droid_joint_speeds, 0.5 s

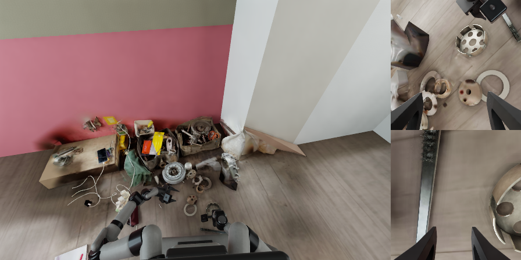R joints 12 50 -37 -131 -66 46 -82, 282 -160 62, -6 0 -100, 100 -2 -6, 32. L joints -8 64 -19 -114 4 -34 -60, 393 102 280, -1 -83 -56, -76 37 -53, 57. Camera -98 11 1354, 71 -5 -71, -7 -100 0

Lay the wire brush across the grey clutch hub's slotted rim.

[0.03, -0.08, -0.14, 0.07, 0.02, 0.36, 0.09, 0.62, 0.00, 0.00, 0.00, 0.00, 0.00, 0.00, 0.00, 0.37]
